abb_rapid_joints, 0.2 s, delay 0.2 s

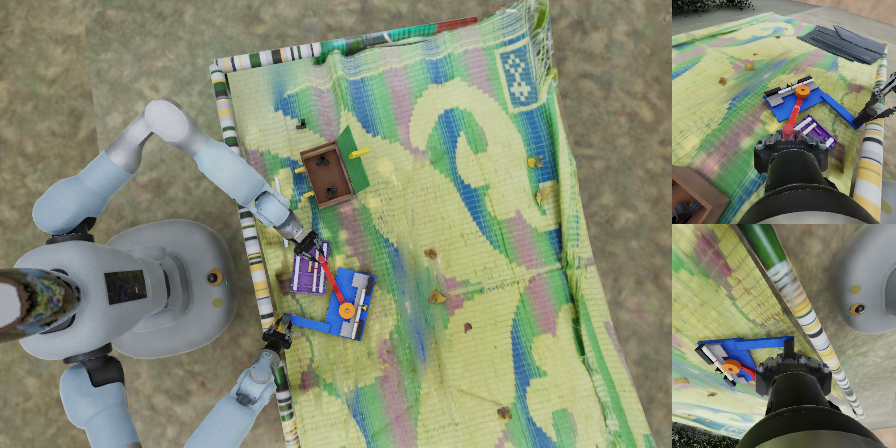R joints 76 35 -135 114 -96 16 16, 428 -208 73, 26 43 -87, -83 55 2, 27. L joints -38 -59 88 -87 -96 25 3, 587 -39 79, 33 -56 -76, -83 -55 5, 24. Camera 634 -57 1429, 2 9 -100, 97 -22 0
T_ROB_R: MoveAbsJ [75.8,34.7,-135.1,113.9,-95.8,15.7,15.8], vmax, fine, tool0;
T_ROB_R: g_MoveTo 27.3;
T_ROB_L: MoveAbsJ [-38.0,-58.6,87.7,-87.2,-96.3,24.8,2.9], vmax, fine, tool0;
T_ROB_L: g_MoveTo 23.9;

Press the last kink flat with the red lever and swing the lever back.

T_ROB_R: MoveAbsJ [75.8,34.5,-135.3,114.0,-95.9,15.6,15.8], vmax, fine, tool0;
T_ROB_R: g_MoveTo 14.6;
T_ROB_L: MoveAbsJ [-35.8,-69.8,90.1,-60.3,-88.1,22.4,27.1], vmax, fine, tool0;
T_ROB_L: g_MoveTo 12.5;
